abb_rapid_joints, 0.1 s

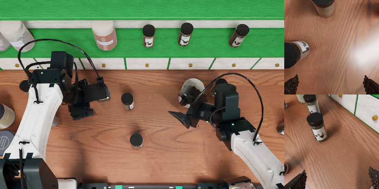R joints 12 73 30 2 -43 -25, 286 -82 144, 43 76 -50, 87 -50 -2, 71. L joints -1 89 69 -66 19 75, 284 202 151, 7 -32 -94, -97 -23 0, 72. Camera 31 32 906, 36 0 -93, 0 -100 0
T_ROB_R: MoveAbsJ [11.8,73.1,30.3,2.2,-42.8,-25.3], vmax, fine, tool0;
T_ROB_R: g_MoveTo 71.2;
T_ROB_L: MoveAbsJ [-0.8,88.5,69.0,-66.1,19.0,75.1], vmax, fine, tool0;
T_ROB_L: g_MoveTo 72.0;

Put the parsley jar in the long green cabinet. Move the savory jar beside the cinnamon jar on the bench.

T_ROB_R: MoveAbsJ [12.2,71.1,26.6,0.7,-50.2,-33.0], vmax, fine, tool0;
T_ROB_R: g_MoveTo 72.3;
T_ROB_L: MoveAbsJ [4.5,90.0,69.7,-62.4,24.1,68.5], vmax, fine, tool0;
T_ROB_L: g_MoveTo 72.4;
